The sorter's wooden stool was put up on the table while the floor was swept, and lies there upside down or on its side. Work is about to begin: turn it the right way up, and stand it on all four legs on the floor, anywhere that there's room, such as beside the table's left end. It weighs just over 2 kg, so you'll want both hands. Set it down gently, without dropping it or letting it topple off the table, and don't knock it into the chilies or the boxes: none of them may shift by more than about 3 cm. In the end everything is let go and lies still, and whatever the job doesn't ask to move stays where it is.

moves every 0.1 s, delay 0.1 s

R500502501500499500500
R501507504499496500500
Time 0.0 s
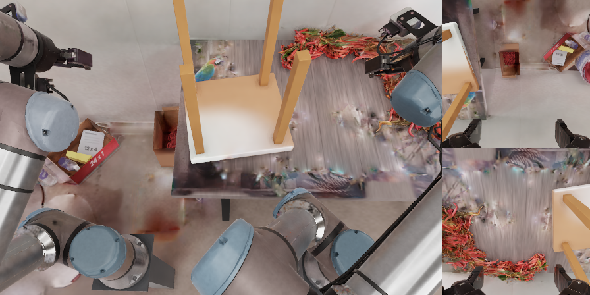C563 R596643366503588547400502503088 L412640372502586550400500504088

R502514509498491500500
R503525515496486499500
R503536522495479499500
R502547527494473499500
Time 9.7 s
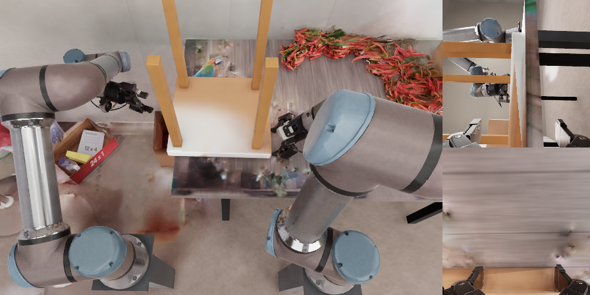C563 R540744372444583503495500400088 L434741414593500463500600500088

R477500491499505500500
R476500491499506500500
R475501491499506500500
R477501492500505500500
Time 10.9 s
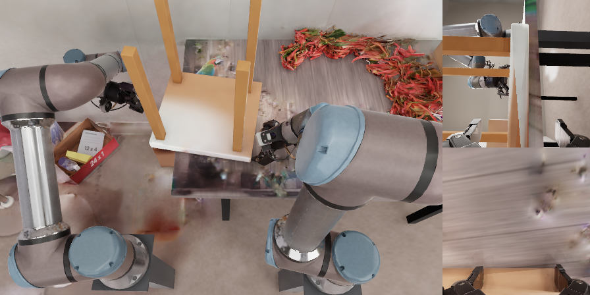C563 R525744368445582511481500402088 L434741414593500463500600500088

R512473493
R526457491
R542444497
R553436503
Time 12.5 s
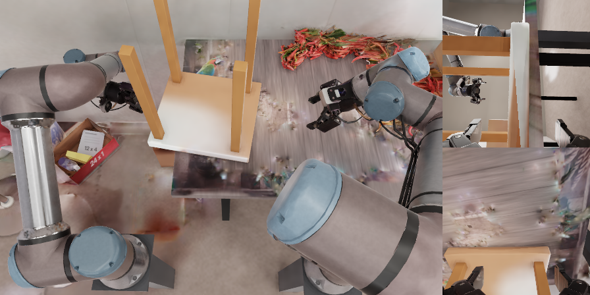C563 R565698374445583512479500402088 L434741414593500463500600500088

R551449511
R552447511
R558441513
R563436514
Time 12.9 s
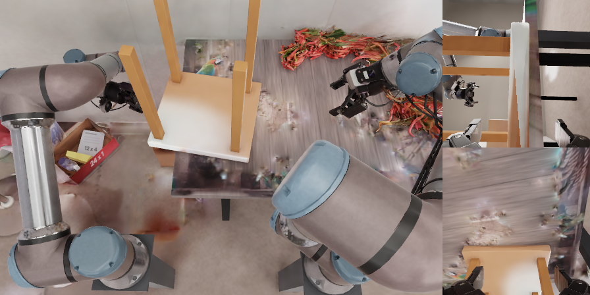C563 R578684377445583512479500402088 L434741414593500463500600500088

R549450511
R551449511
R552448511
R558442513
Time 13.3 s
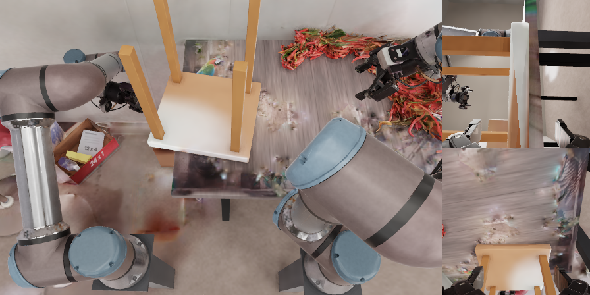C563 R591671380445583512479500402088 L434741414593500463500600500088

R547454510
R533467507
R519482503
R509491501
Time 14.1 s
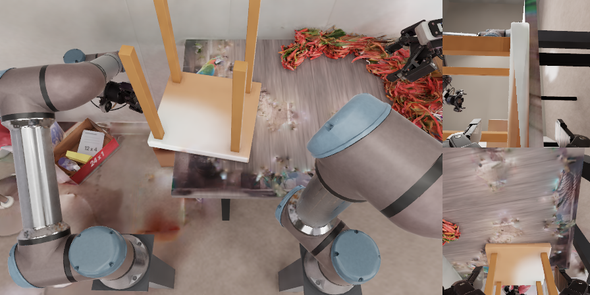C563 R604658383445583512479500402088 L434741414593500463500600500088

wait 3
L519500496
L555500486500501501500
L572499479
L564498481
L546498485
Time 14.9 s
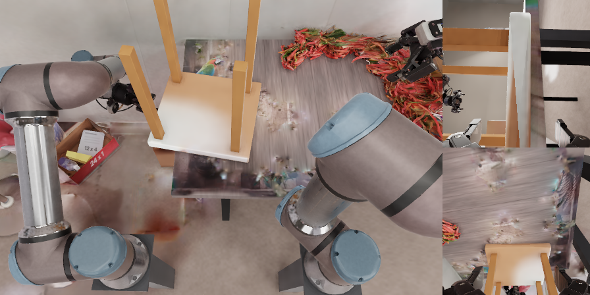C563 R604658383445583511479499402088 L444742412593500462500600500088

L526498491
L513498495
L505498498
hold
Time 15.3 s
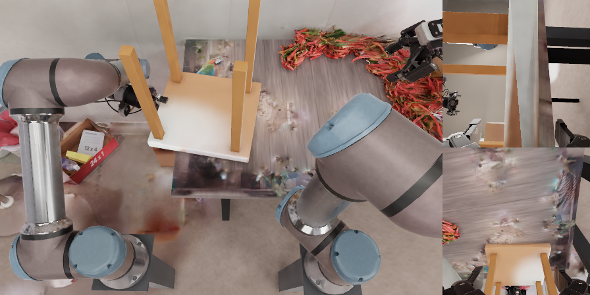C563 R604658383445583511479500402088 L453741409593500462499600500088

L496500502
L495500502
L495500502
L495501502
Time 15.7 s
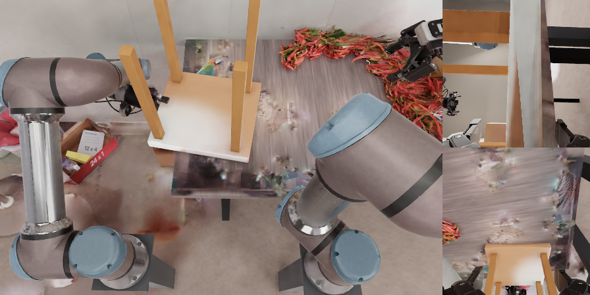C563 R604658383445583511479500402088 L454741409593501462499600500088

L496502501
L498502500
hold
hold
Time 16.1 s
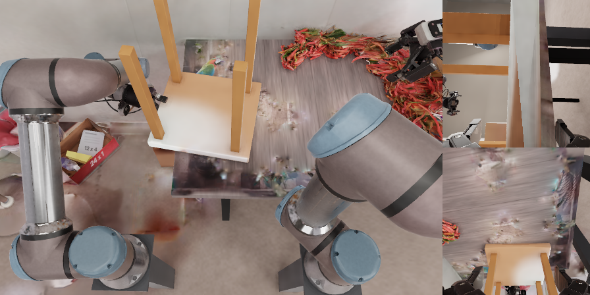C563 R604658383445583511479499402087 L453741409593501462499600500088

hold
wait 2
L501500500500501500460
L501500500500501500460
L501500500500501500460
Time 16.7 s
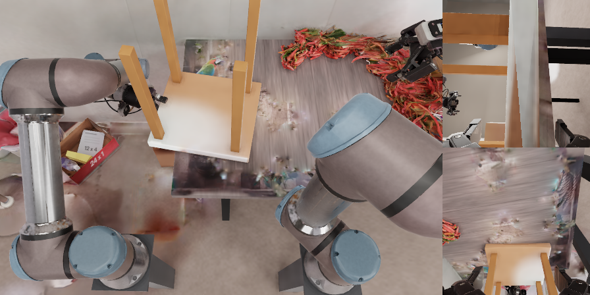C563 R604658383445583511479500402087 L453741409593500462499600500088

hold
L500500500500500500460
L500500500500500500460
L500500500500500500460
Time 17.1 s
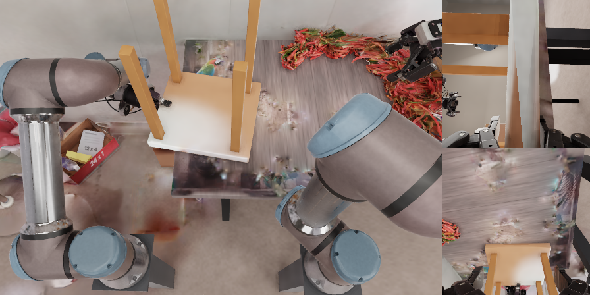C563 R604658383445583511479500402087 L453741409592500461499600500048

L500500500500500500460
L500500500500500500461
L500499501500500500466
L500499501500500500466
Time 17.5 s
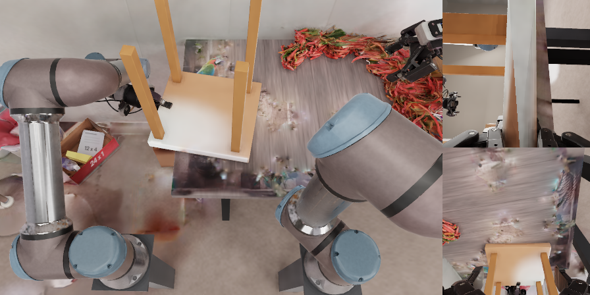C563 R604658383445583511479500402087 L453741409592500461499600500034

L500499501500500500466
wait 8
L500494499500500502490
L500488499501500504490
L501473499502500510490
L502459499503500515490
L504443499504500521490
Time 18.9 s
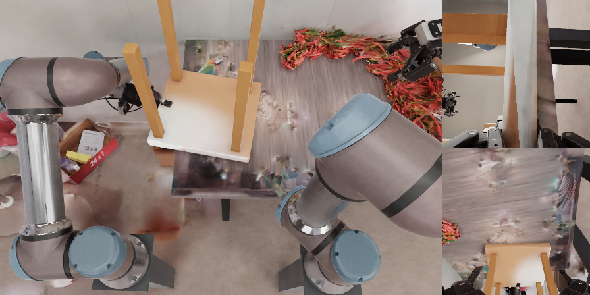C563 R604658383445583511479500402087 L453738409592504461496600500034

L505431499505500526490
L508424498506500529490
L509420498507499531490
L512420497507499532490
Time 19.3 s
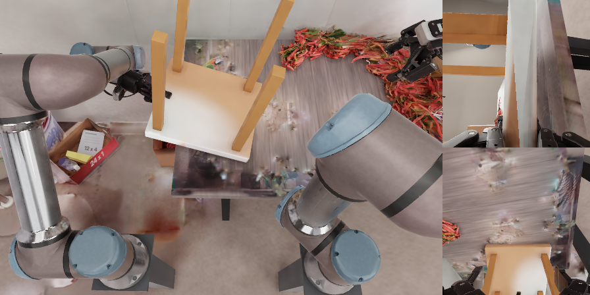C563 R604658383445583511479500402087 L454723409589523461476597504034

L514420497507499533490
L516423497507499533490
L518425497507499533490
L520429497507499533490
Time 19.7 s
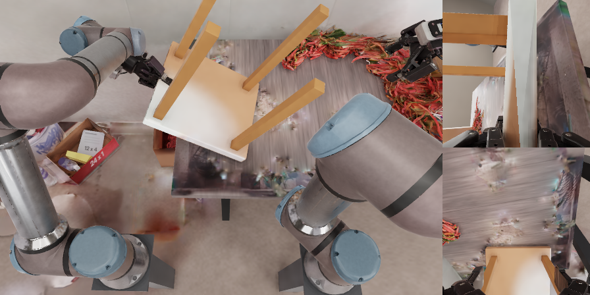C563 R604658383445583511479500402087 L458705408579548463451587509034

L522432497508499533490
L524436497508499532490
L525439497508499532490
L525446497508499530490
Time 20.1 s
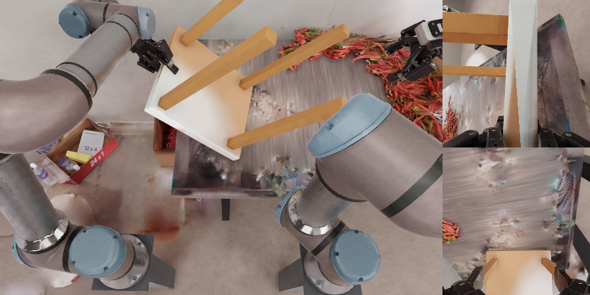C563 R604658383445583511479500402087 L463689407563570466430570513034

L525452497507499529490
L521462497506499525490
L519470497505500521490
L513480498504500515490
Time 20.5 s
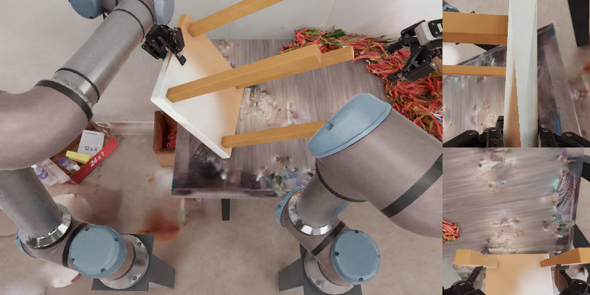C563 R604658383445583511479500402087 L469677406544585470415550516034

L508487499503500509490
L504492500502500505490
L502495501
L500497501
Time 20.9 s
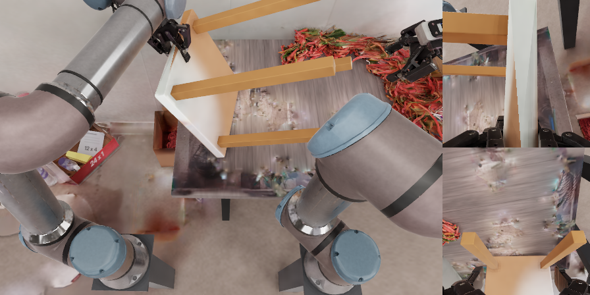C563 R604658383445583511479500402087 L471674405536589472411541518034

L500498501
hold
hold
hold
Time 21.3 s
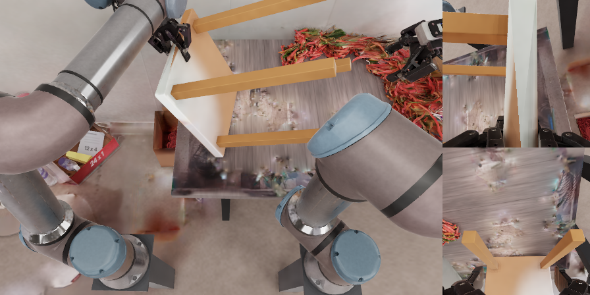C563 R604658383445583511479500402087 L471673405535590473410540518034

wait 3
L508494498501500507490
L515488497502500515490
L519487496503500519490
L519488495503500520490
L518491495503500519490
L516494496503500517490
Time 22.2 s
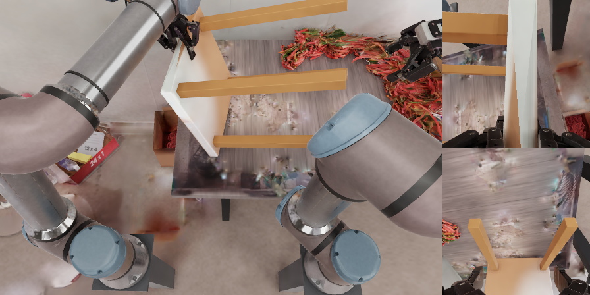C563 R604658383445583511479500402087 L476670405523594475406528519034

L512497497502500512490
L511500497502500511490
L510502497502500511490
L510503497502500511490
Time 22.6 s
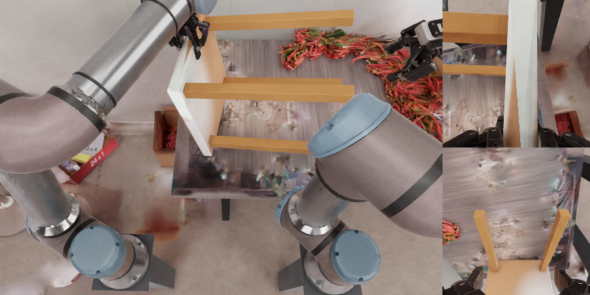C563 R604658383445583511479500402087 L479668404512597478403517519034

L509504497502500511490
L508505498501500511490
L507506498501500510490
L504506499500500509490
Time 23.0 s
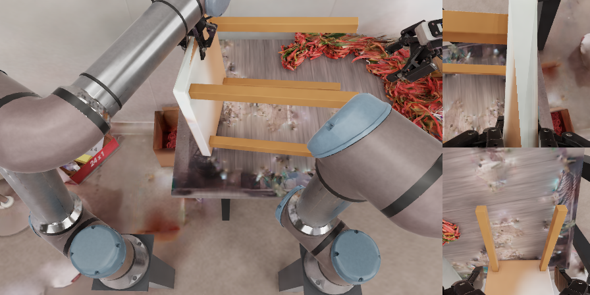C563 R604658383445583511479500402087 L482668403505598480402509520035

L503505499500500508490
L502504499500500508490
L502504499500500508490
L502503499500500507490
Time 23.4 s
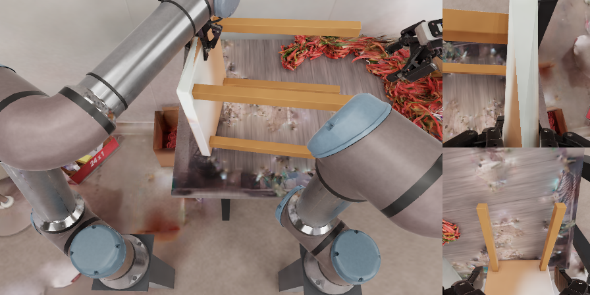C563 R604658383445583511479500402087 L484668403500598481402504520036

L502502499500500507490
L503502499500500507490
L503502499501500508490
L504503499501500507490
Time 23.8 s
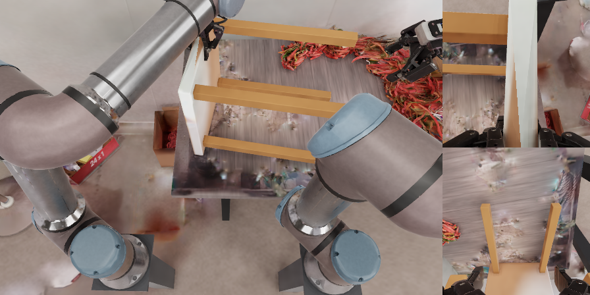C563 R604658383445583511479500402087 L484668403496598481402500520034

L503503499501500506490
L503502499500500505490
L502503499500500505490
L502503499500500505490
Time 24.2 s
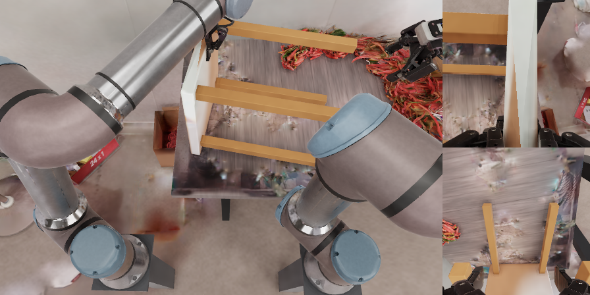C563 R604658383445583511479500402087 L485668402492598482402495520034

L502504499500500504490
L502504499500500504490
L502504499500500504490
L501505499500500504490
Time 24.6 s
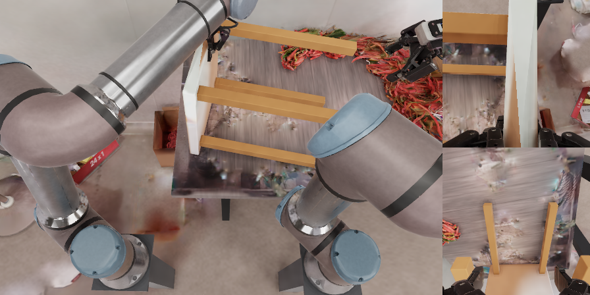C563 R604658383445583511479500402087 L486668402489598483402493520034

L500505499500500504490
L499505500500500503490
L498505500
L498505500
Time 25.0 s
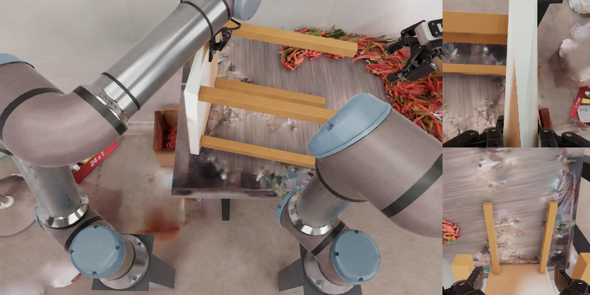C563 R604658383445583511479500402087 L487668402488598483402491520034

L500500500500500500490
hold
L500499500
hold
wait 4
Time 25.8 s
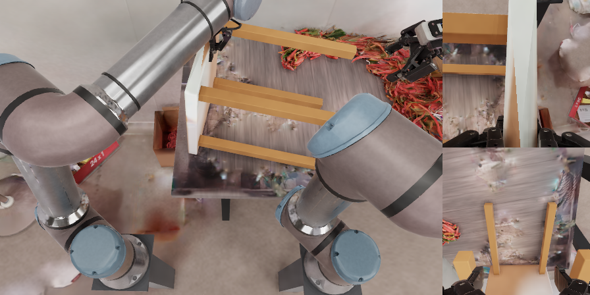C563 R604658383445583511479500402087 L487667402488598483402491519034

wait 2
L500499500500500501490
L500497500500500502490
L500493500501500503490
L500490500501500504490
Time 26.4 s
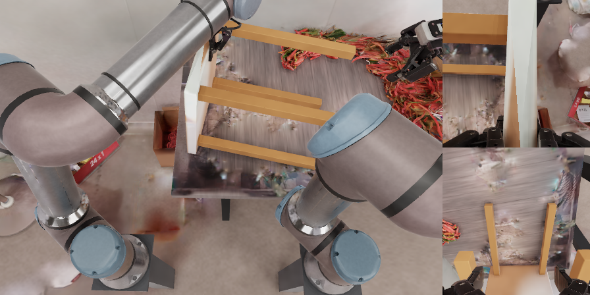C563 R604658383445583511479500402087 L487667402487598483402490519034

L500485500501500506490
L500481500501500507490
L500474500502500509490
L500469500502500510490
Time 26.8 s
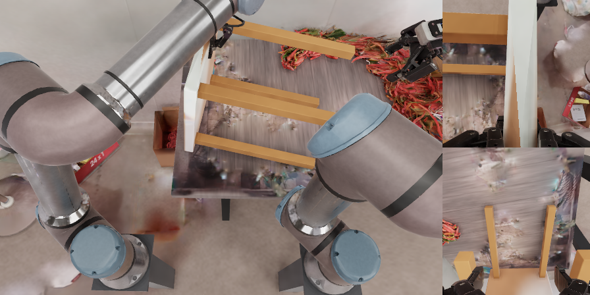C563 R604658383445583511479500402087 L487663402483597484403486519034

L500462500502500512490
L500457500503500514490
L500452500503500516490
L500447500504500518490
